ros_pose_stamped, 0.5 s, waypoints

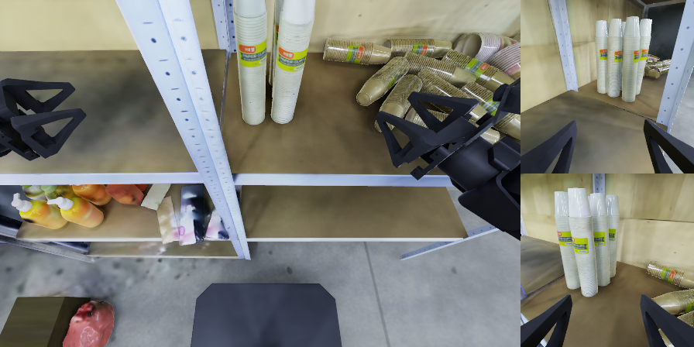R 467 -182 158, 83 56 0, 56 -83 1, 68. L 497 326 144, 57 -82 1, -82 -57 0, 68. Base. Camera 217 23 406, 49 0 -87, 0 -100 0
right_pose: {position: {x: 0.4672, y: -0.1817, z: 0.1581}, orientation: {x: -0.677, y: -0.208, z: -0.677, w: 0.203}}
right_gripper: {position: 0.0679}
left_pose: {position: {x: 0.4968, y: 0.3257, z: 0.1441}, orientation: {x: 0.623, y: -0.327, z: 0.630, w: 0.327}}
left_gripper: {position: 0.0676}
base: {forward: 0.0000, left: 0.0000, turn_left: 0.000}

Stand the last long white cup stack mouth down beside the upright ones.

right_pose: {position: {x: 0.4661, y: -0.1812, z: 0.1592}, orientation: {x: -0.676, y: -0.207, z: -0.677, w: 0.204}}
right_gripper: {position: 0.0684}
left_pose: {position: {x: 0.4968, y: 0.3257, z: 0.1441}, orientation: {x: 0.624, y: -0.327, z: 0.630, w: 0.327}}
left_gripper: {position: 0.0682}
